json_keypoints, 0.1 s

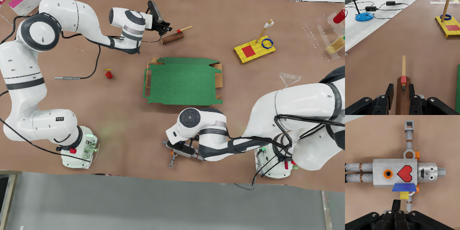R 21 -44 109, -1 -3 -100, 27 96 -3, 0. L 647 74 129, 35 -73 -59, -90 -43 1, 29. Camera -145 23 1114, 26 0 -96, 5 -100 1
{"right": {"points": [22.4, -41.0, 228.7, 18.3, -53.9, 109.1, 23.8, -34.7, 108.5]}, "left": {"points": [605.1, 162.3, 199.3, 624.4, 63.8, 129.2, 668.8, 85.0, 128.9]}}

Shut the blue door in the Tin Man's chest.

{"right": {"points": [-2.2, -24.5, 225.1, -4.5, -34.2, 105.1, 1.3, -14.6, 105.1]}, "left": {"points": [605.2, 162.4, 199.3, 624.2, 63.7, 129.2, 669.2, 85.1, 128.9]}}
